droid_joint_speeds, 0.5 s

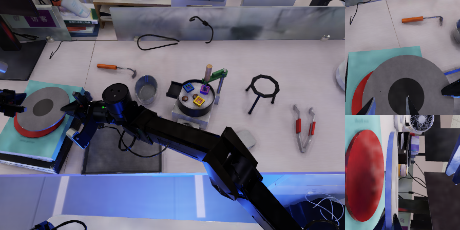R joints 54 147 117 23 -28 -93, 337 320 158, 12 99 -12, 2 12 99, 5. L joints 36 73 68 -44 34 34, 328 411 236, 74 -16 -65, -21 -98 0, 29. Camera -2 9 722, 51 2 -86, 4 -100 0

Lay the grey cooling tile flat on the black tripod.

[-0.01, -0.10, -0.17, 0.06, 0.03, 0.00, 1.00, 0.00, 0.00, 0.00, 0.00, 0.00, 0.00, 0.65]
